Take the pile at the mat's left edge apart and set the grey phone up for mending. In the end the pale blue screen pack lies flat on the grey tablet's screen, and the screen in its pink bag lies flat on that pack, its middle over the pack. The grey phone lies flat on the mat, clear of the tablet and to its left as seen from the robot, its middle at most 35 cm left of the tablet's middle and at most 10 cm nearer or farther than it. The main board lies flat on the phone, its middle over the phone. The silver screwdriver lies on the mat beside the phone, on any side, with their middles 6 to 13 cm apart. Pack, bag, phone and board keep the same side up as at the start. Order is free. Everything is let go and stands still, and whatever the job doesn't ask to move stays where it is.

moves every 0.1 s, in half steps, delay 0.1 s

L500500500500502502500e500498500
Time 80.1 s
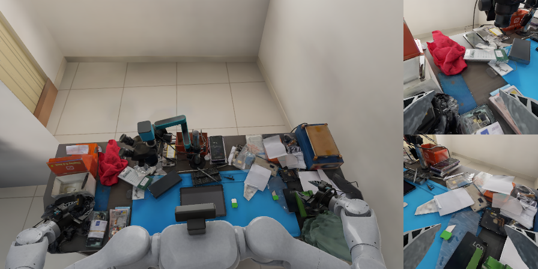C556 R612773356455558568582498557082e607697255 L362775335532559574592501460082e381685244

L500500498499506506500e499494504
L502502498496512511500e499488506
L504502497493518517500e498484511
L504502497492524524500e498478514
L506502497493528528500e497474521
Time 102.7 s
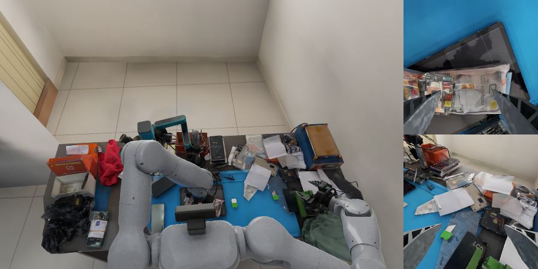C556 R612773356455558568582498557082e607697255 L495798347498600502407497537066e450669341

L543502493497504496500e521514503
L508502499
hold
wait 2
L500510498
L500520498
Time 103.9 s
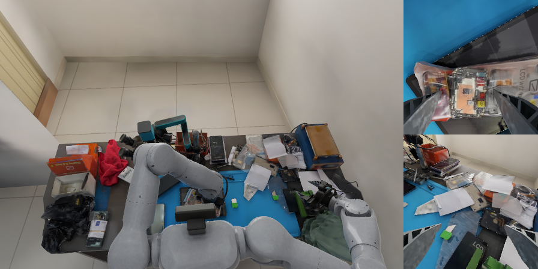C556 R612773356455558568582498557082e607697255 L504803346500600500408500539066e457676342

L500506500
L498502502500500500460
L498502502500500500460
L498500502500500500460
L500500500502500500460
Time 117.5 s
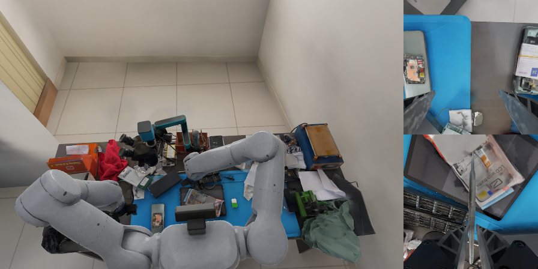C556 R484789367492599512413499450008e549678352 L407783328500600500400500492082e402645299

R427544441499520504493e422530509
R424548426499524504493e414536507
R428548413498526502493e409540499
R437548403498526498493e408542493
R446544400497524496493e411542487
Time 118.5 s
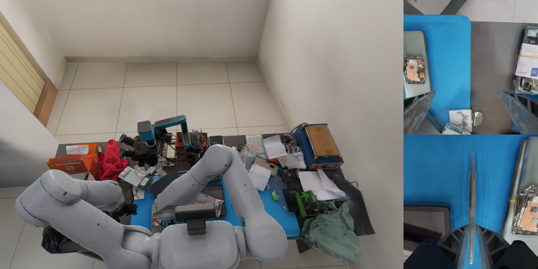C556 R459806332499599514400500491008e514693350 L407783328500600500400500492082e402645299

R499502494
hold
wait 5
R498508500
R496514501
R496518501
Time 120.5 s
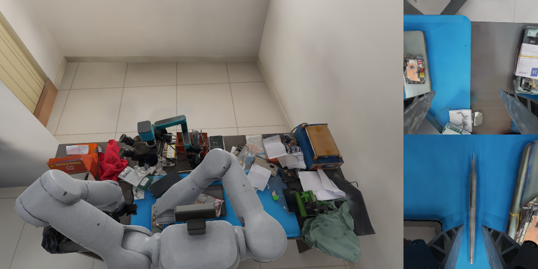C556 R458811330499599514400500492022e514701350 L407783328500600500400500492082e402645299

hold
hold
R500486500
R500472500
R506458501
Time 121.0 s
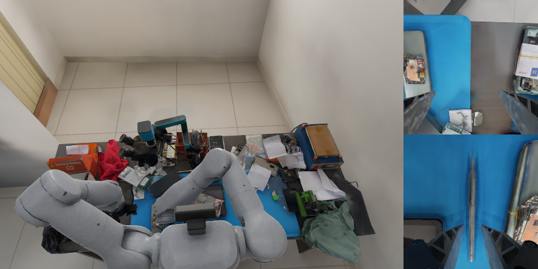C556 R458809330499599514400500492022e516699350 L407783328500600500400500492082e402645299

R513450504
R521440505500500500540e537468512
R525434506500500500540e545464513
R525440504500500502540
R521448505502500502528
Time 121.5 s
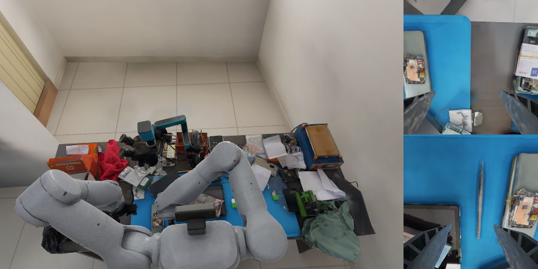C556 R462796330499599513400500491060e521693352 L407783328500600500400500492082e402645299

R513470504502502500516
R505490503500502500506
hold
hold
hold
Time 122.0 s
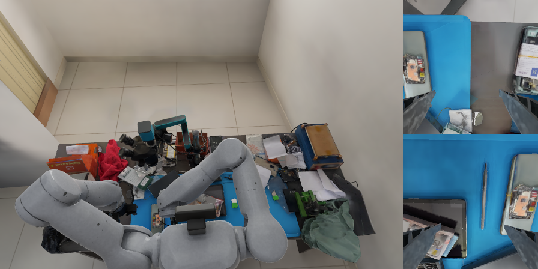C556 R464791331499599514400500492082e525689353 L407783328500600500400500492082e402645299

hold
hold
hold
hold
hold
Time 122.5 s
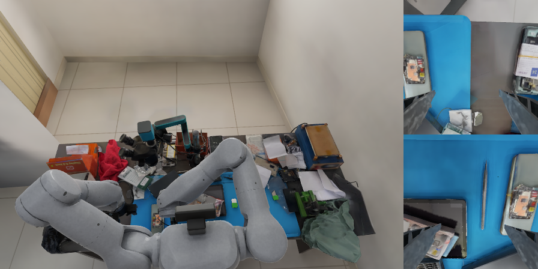C556 R464791331499599514400500492082e525689353 L407783328500600500400500492082e402645299

hold
hold
hold
hold
hold
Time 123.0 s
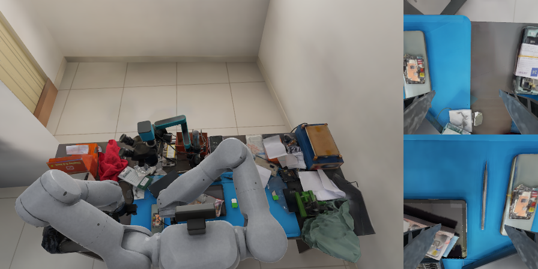C556 R464791331499599514400500492082e525689353 L407783328500600500400500492082e402645299

done
